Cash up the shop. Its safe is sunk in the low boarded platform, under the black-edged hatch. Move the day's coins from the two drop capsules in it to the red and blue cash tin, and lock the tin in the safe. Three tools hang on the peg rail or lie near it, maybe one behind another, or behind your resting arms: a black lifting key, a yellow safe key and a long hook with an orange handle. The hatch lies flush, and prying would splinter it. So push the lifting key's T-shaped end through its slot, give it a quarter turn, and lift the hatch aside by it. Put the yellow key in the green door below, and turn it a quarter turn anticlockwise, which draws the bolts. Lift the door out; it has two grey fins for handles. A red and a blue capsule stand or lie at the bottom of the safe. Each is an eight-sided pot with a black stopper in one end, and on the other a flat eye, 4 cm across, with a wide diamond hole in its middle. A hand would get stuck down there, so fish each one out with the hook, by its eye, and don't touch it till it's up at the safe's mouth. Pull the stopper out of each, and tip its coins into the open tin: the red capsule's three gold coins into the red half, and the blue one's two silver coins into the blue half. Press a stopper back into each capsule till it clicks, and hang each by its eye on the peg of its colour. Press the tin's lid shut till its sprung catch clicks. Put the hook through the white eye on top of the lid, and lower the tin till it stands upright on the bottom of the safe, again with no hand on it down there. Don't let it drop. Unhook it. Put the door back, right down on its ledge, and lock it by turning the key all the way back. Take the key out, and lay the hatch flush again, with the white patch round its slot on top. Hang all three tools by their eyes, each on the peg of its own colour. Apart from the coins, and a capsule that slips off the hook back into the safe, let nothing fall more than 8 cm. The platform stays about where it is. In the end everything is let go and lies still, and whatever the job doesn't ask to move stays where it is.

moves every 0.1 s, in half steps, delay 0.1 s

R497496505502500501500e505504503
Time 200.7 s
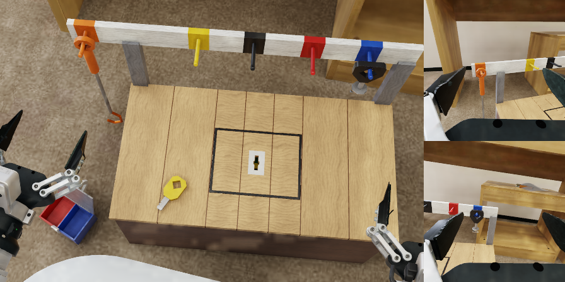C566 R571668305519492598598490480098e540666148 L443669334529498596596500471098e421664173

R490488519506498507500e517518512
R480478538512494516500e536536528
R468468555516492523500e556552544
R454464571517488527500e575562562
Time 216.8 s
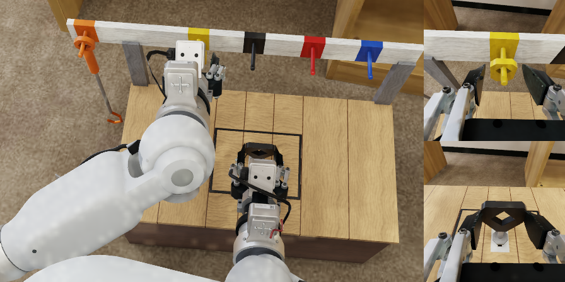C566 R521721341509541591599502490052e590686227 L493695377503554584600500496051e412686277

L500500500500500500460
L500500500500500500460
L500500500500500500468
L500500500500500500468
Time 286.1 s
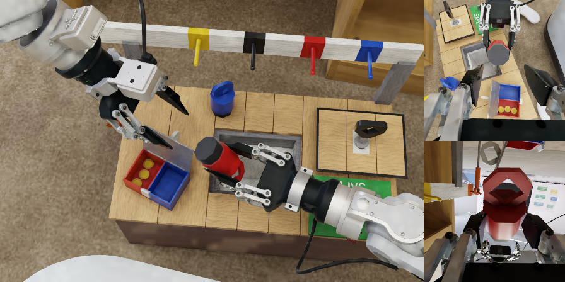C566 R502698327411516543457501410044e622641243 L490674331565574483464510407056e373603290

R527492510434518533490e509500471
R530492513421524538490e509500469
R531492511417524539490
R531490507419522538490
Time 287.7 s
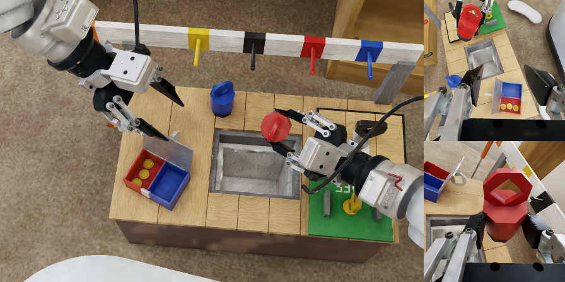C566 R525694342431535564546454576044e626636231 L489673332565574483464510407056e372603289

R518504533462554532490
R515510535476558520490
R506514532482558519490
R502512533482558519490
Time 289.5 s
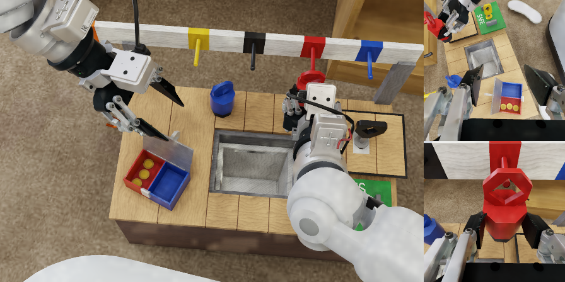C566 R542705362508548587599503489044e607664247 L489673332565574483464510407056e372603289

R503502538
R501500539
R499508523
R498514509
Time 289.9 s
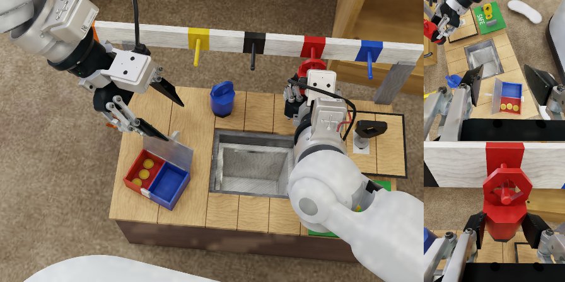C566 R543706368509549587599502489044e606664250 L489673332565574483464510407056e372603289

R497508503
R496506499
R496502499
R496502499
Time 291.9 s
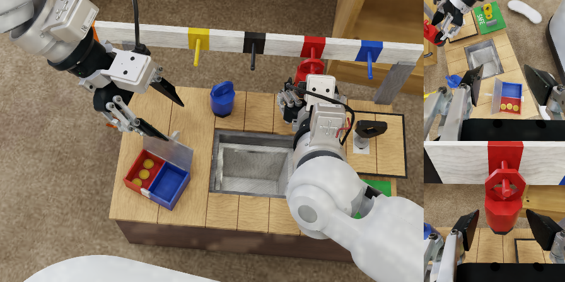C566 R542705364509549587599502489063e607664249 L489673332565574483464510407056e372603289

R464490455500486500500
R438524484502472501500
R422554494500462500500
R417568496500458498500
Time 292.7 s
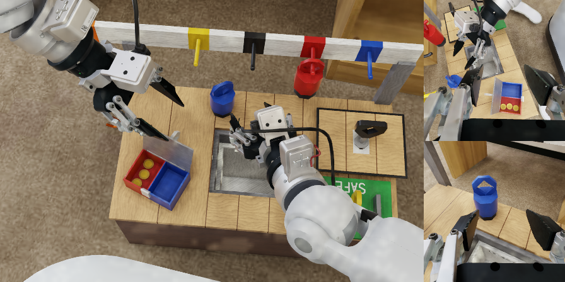C566 R515717357470548582595503532063e608663247 L489673332565574483464510407056e372603289

R477518506502488500500
R497506503
hold
hold
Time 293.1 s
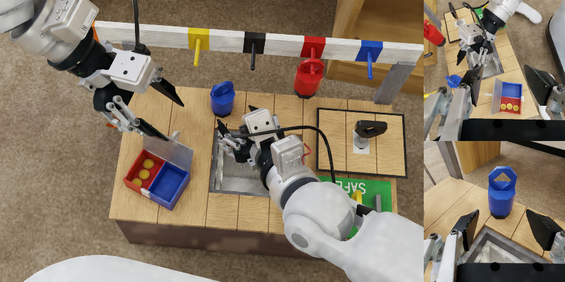C566 R511720357464548580592503540063e606664250 L489673332565574483464510407056e372603289

hold
R490512525
R478528546
R478530553
R482528546
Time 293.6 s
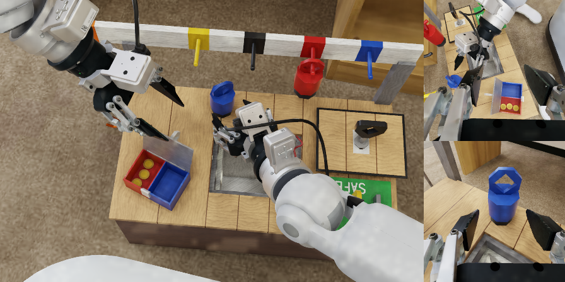C566 R508724362464548580592503540063e603666253 L489673332565574483464510407056e372603289

R487522540
R488520536
R495510522
R500502508
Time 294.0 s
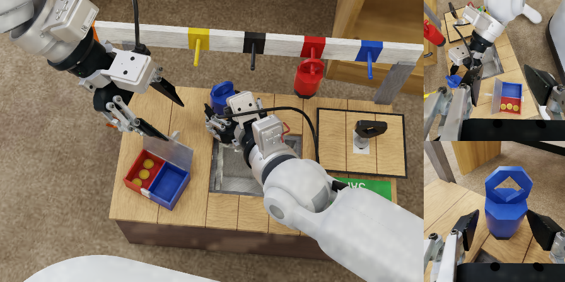C566 R505728369464548580592502540063e597668258 L489673332565574483464510407056e372603289

hold
hold
hold
R502500501500500500460
R502500501500500500460
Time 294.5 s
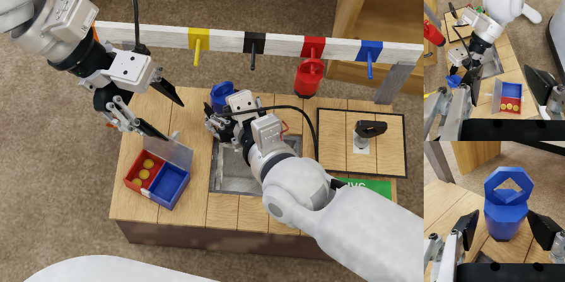C566 R504728370464548580592502540058e597668258 L489673332565574483464510407056e372603289

R502500501500500500460
R500500500500500500460
R500500500500500500460
R500500500500500500460
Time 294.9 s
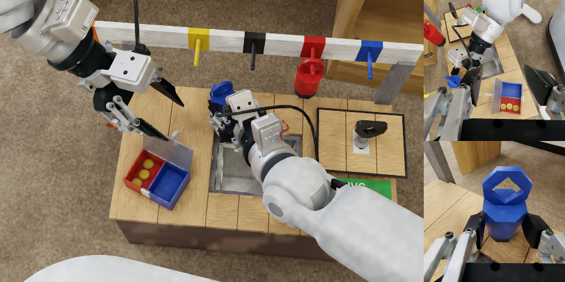C566 R504728370464548580592502540044e597668258 L489673332565574483464510407056e372603289

R500478482
R497456462
R491444422503496497490
R487450390507492494490
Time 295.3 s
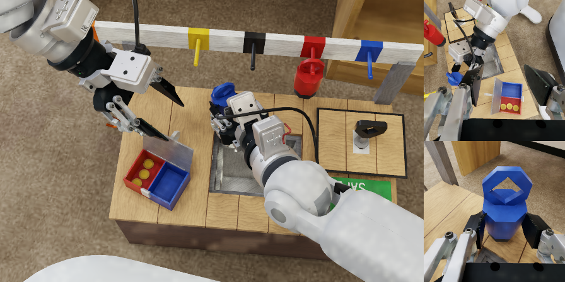C566 R505723365465548581592501540044e600666256 L489673332565574483464510407056e372603289

R495458394523470478490
R506462414539452459490
R526468436546450452490
R524468445546450452490
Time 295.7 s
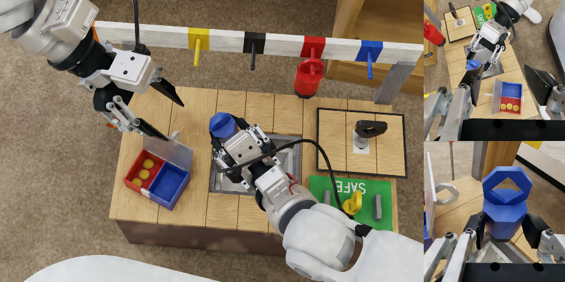C566 R505713348454538580577472557044e611658247 L489673332565574483464510407056e372603289

R524470447546450452490
R525468449546448454490
R522470454550450453490
R520470462554454452490
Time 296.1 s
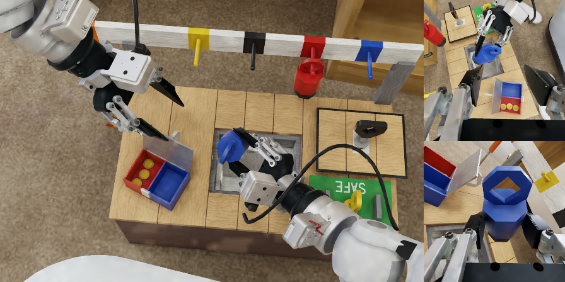C566 R509706337436529571535429561044e621645243 L489673332565574483464510407056e372603289

R504476472559458455490
R492478483564462458490
R486484487566464459490
R485482489566464459490
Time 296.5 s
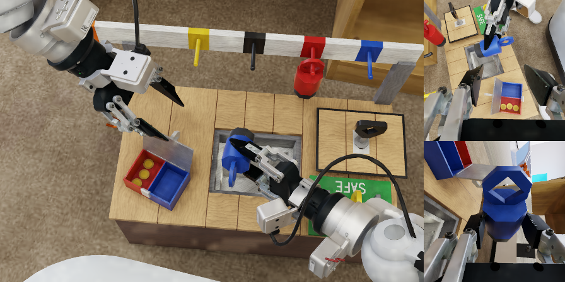C566 R509701331424522561491403524044e624637241 L489673332565574483464510407056e372603289

R483482490566462459490e496476528
R484480492568462459490e497472532
R484484494572466458490
R486488495574470459490
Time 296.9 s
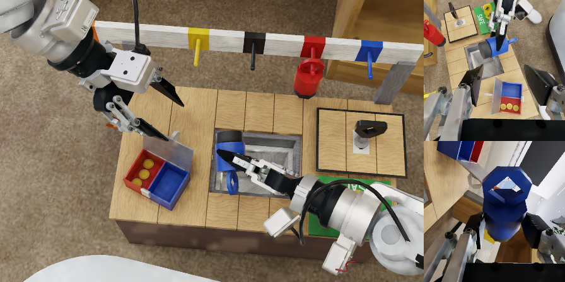C566 R506698329415520549462413469044e623633246 L489673332565574483464510407056e372603289

R486494493579476462490
R488496495582478464490
R487502491578480464490
R488500495574482467490
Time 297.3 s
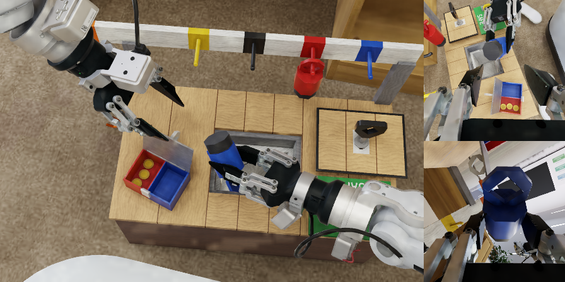C566 R504697327412518544453461421044e622632250 L489673332565574483464510407056e372603290

R490500494559484473490 L511512495
R493500496546488478490e500520490 L522526490501502504500
R496498499524494490490e502526481 L527536485
L527538485
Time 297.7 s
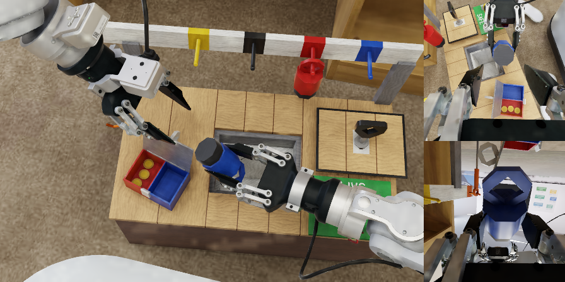C566 R502697326410517541459505409044e621632251 L492676331564575484464511408056e373603291

L512526491
L503510495
hold
hold
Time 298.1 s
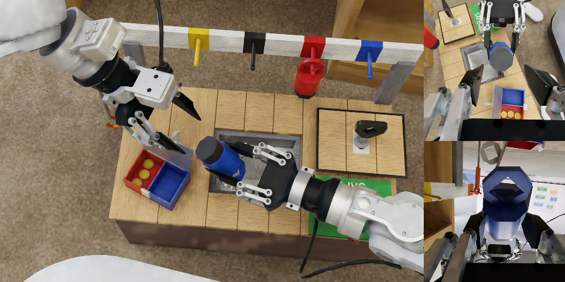C566 R502697326411516542459506409044e621634250 L495680330564575483463510408056e375603294

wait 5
L511518495
L525536492500498498500
L523538486
L519528487
L518522491500502498500
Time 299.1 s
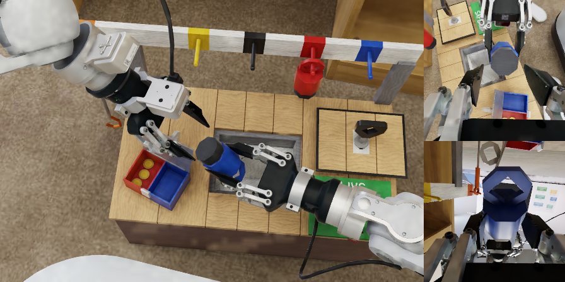C566 R502697326411516542459506409044e621634250 L499686329564575484464511407056e377604297

L518522489
L509516494
L503504497
hold
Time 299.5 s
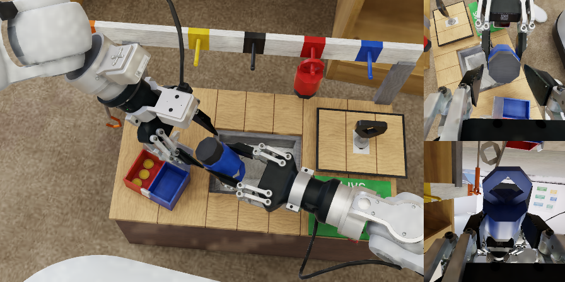C566 R502697326411516542459506409044e621634250 L502689328565574483464511407056e379605299

hold
L500500500502500500460
L500500500502500500460
L500498498500500500460
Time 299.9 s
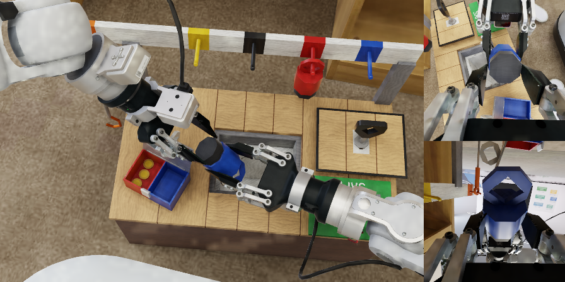C566 R502697326411516542459506409044e621634250 L502689328565574484464511407042e379605299

L500498500500500500461
L500500500500500500461
L500500500500500500461
L496494501
L490488502
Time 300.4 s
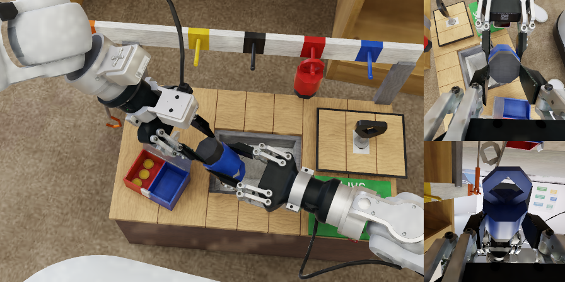C566 R502697326411516542459506409044e621634250 L502689328565574484464511407039e379605298

L481476507
R502504500e503516485 L474466511
R477510491482512511490e498536482 L457442517
R454514480463524524490 L444424522
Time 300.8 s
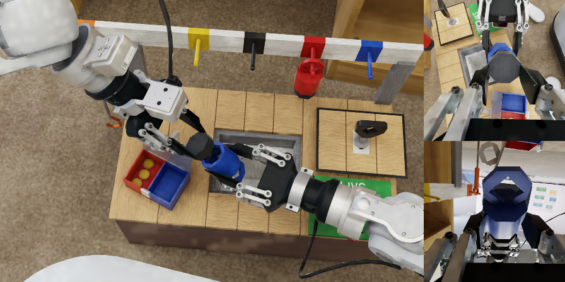C566 R502698327411516543457503410044e621637249 L497684328564575483463510408039e376604295

R423522455446530534490 L466448523
R409522448440534539490 L493482512
R401524440436534542490
R399522442437536544490e447610484
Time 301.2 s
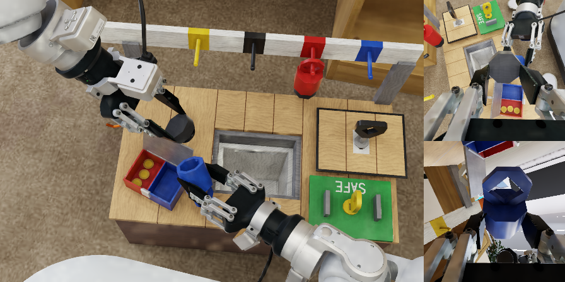C566 R489704321421517559440460431044e617648247 L491676331565574484464511407039e373602290

R427520462436526551490e455596466
R454518480436518559490
R485522508440518558490
R489524507440516558490
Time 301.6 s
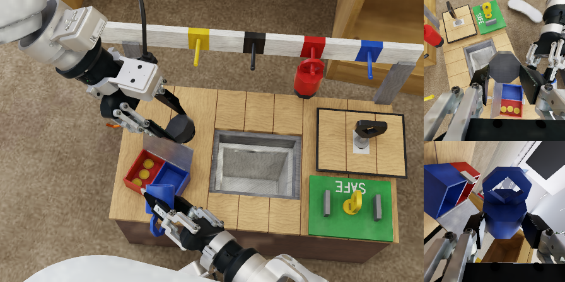C566 R477709315426519565454415473044e609664243 L491676331565574484464511407039e373602290

R497520511446514550490
R499512515455512544490e484532461
R500504516461512541490e486528466
R502502516462512538490
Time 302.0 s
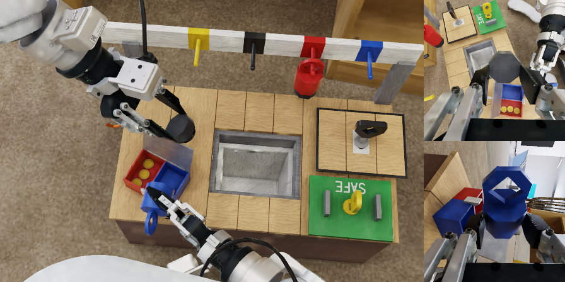C566 R477714317426519565487402513044e607670237 L491676331565574484464511407039e373602290

R501498514467508535490
R503496514473508531490
R503496512474508529490
R500496510474508527490
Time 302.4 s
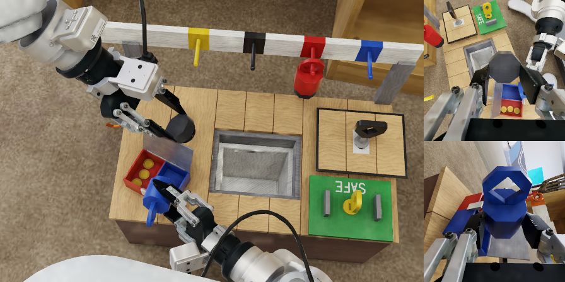C566 R477715319426517565512408538044e605673233 L491676331565574484464511407039e373602290

R500496510474508527490
R502494510474508527490
R502496510474508527490
R503496512474508527490
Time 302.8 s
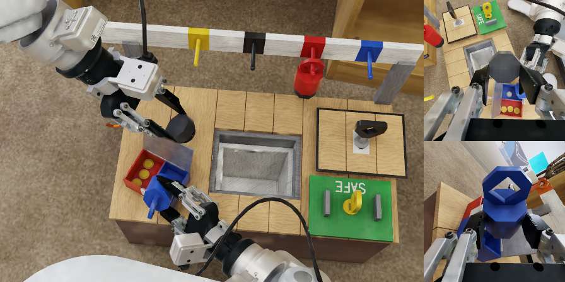C566 R478715321426517566531422555044e603675230 L491676331565574484464511407039e373602290

R501496512474508529490
R501496512474508529490
R501498512472508529490
R501498514470508530490
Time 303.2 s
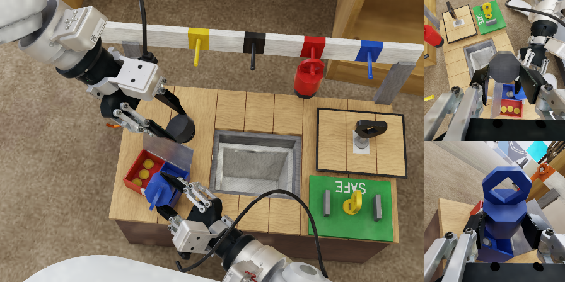C566 R478716322426516566548443567044e602677228 L491676331565574484464511407039e373602290

R501496514470508530490
R501496514470510530490
R501496514470510530490
R501496514470508530490e491508498
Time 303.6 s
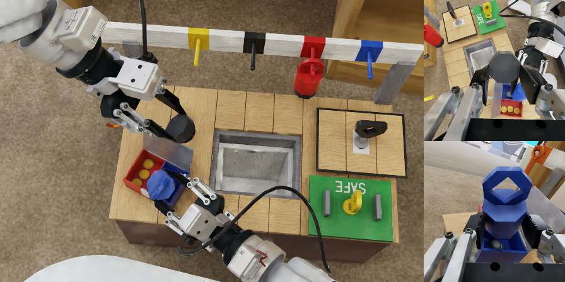C566 R478717324427516566561472574044e600679226 L491676331565574484464511407039e373602290

R503496512486506518490e496504501
R504494509
R500484500522496482490
R500476492542492463490
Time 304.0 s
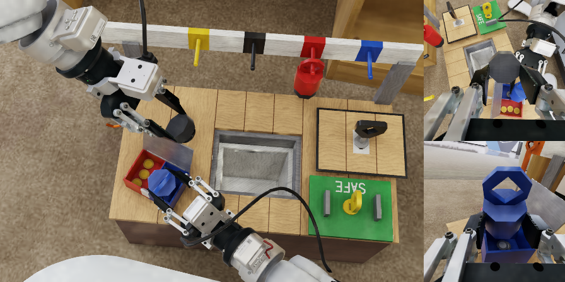C566 R478717325427516566564481575044e599680226 L491676331565574484464511407039e373602290

R498464484558488451490
R497462480566484443490
R495458479570482440490
R495456479570484440490
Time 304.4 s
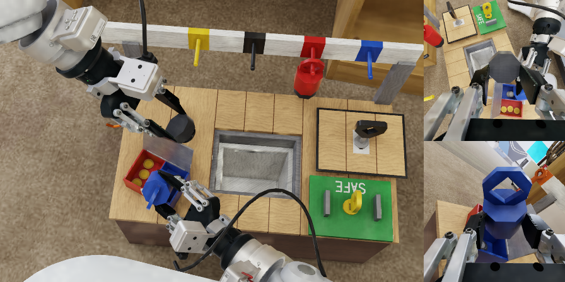C566 R477713321427517566539430561044e603675230 L491676331565574484464511407039e373602290

R497458478570484440490
R497462478569482438490
R501470485567482438490e522456548
R502472489569482438490e518458549
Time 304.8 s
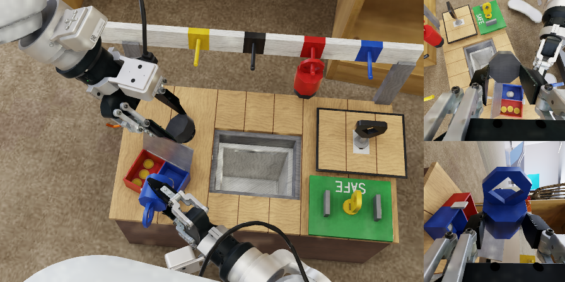C566 R477707317427518566492402517044e608668237 L491676331565574484464511407039e373602290

R502478489569482438490
R502478489567482438490
R514478499570478442490
R526476506571474446490e528456504
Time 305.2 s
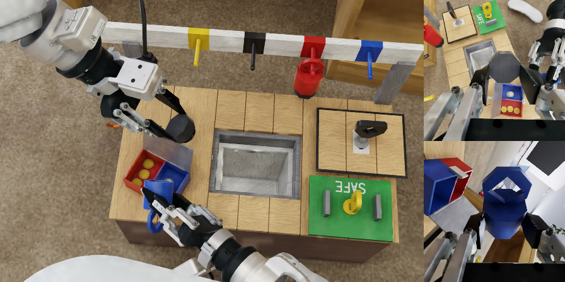C566 R477703315427518565449421465044e611660245 L491676331565574484464511407039e373602290

R560486526566470451490e541444484
R582484542564464458490
R594484555562466460490
R589488552559468463490
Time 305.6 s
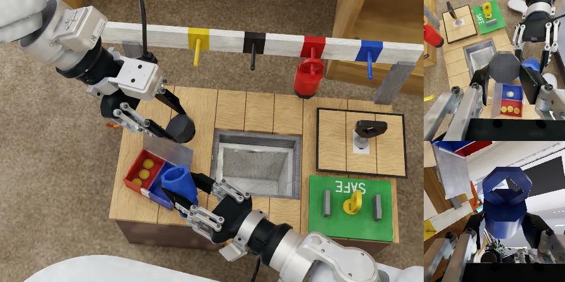C566 R488699318416514553445468423044e618648245 L491676331565574484464511407039e373602290

R572490542548474470490
R561492539539480474490
R532492521521490487490e504494493
R514496513507498496490e502506491
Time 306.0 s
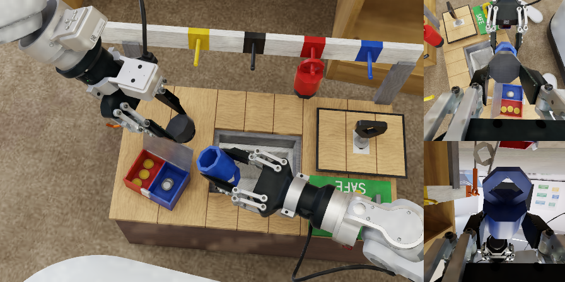C566 R501698326411516542458504409044e622640245 L491676331565574484464511407039e373602290

hold
hold
hold
hold
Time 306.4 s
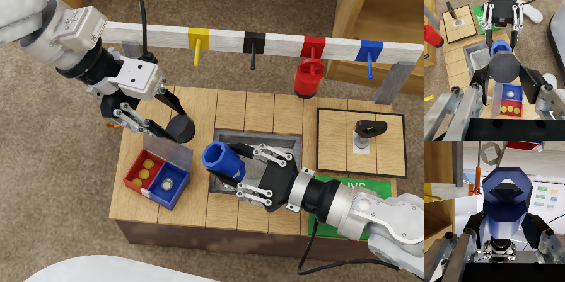C566 R502698326411516542458506409044e622640244 L491676331565574484464511407039e373602290

hold
hold
hold
L513518495
L527536491
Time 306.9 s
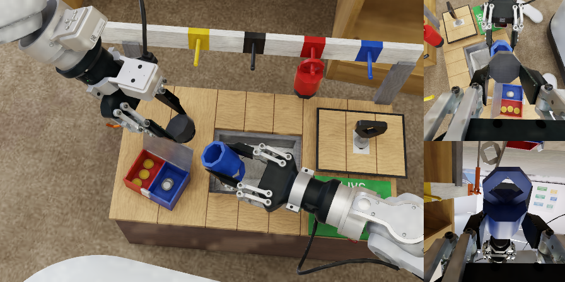C566 R502697326411516542459506409044e622640244 L492676331565574484464512407039e373602291

L527538485
L523534486
L520528491
L518526489
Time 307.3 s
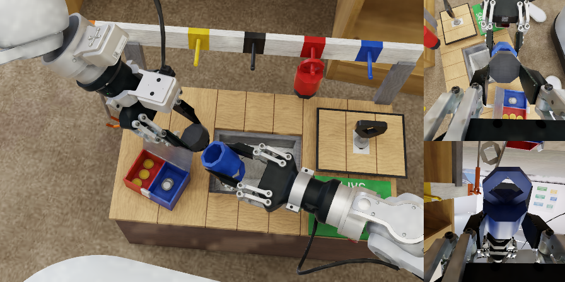C566 R502697326411516542459506409044e622640244 L497682330565574484464512407039e376603294

L509514494
L502506493
hold
hold
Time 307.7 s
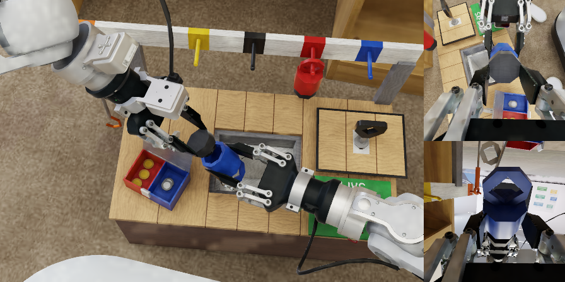C566 R502697326411516542459506409044e622640244 L499685329565575484464511407039e377603296

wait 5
L502504500
L503508497
L505510497
L507510496
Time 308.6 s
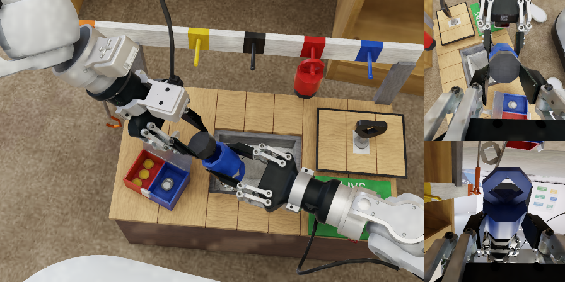C566 R502697326411516542459506409044e622640244 L499686329565574484464511407039e377604296

L507510496
L507512496
L509512496
L511514495
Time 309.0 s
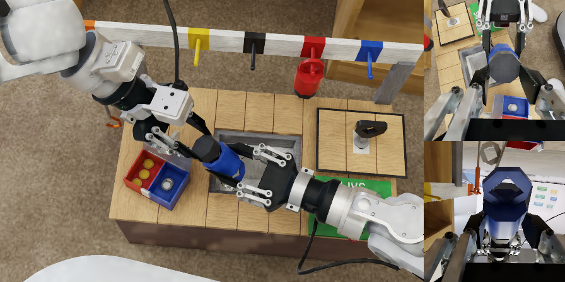C566 R502698326411516542459506409044e622640244 L501688328565574484464511407039e378604298

L511514495
R498494499 L509514494
R496494499 L505508495
R496496501 L503504497
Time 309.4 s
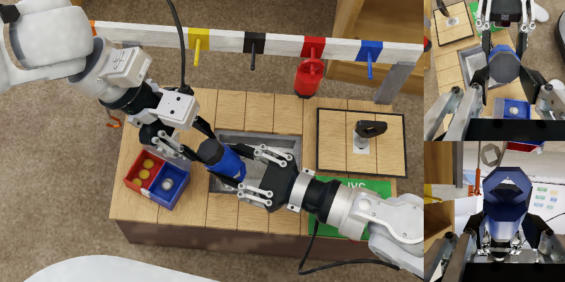C566 R502698326411517542458506409044e622640244 L502690328565574484464512407039e379605299

R496494499 L501502498
R496494499 L501502496
R496494499 L501502496
R496494499 L501502496
R496496499 L501502496
R496496499 L501502496
R496496499 L501502496498502500518
R496496499 L501502496498502500518
R498496499 L501502498500500500515
R509508504 L500500500500500500505
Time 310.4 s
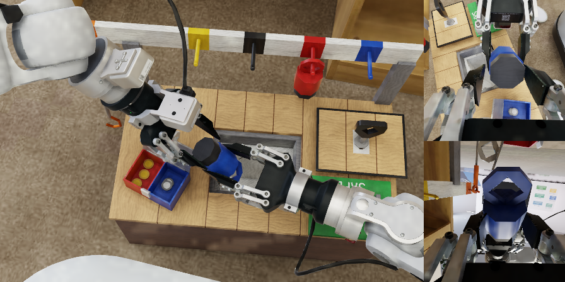C566 R501697326410515541459506409044e622641244 L503690327565574483464511408054e380605299

R509508504
R507506502
R504504501
R502502501 L483478506
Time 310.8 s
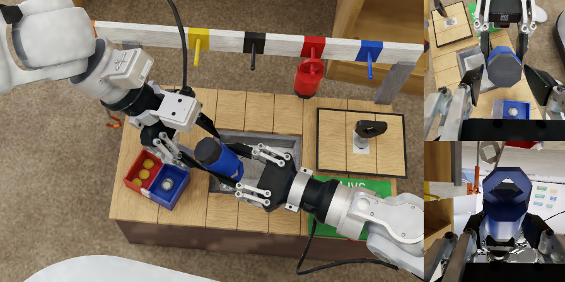C566 R501697326410516542459506409044e622641244 L503690327565574483464511408056e379604299

L466456512
L450434523
L444422524
R511500503474508511490 L468448520
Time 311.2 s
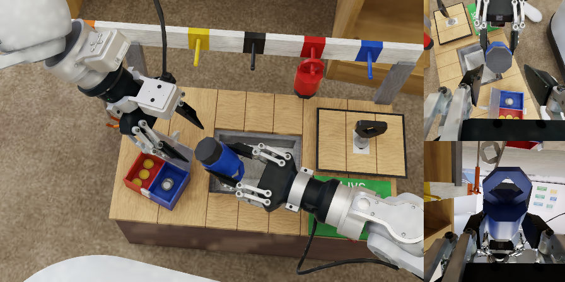C566 R502697326411516542459506409044e622640244 L495681329564575482463510408056e376603294

R521498509450516523490e507504478 L493480512
R525492510434520533490e507502471
R527490510421522538490
R529492509419522538490
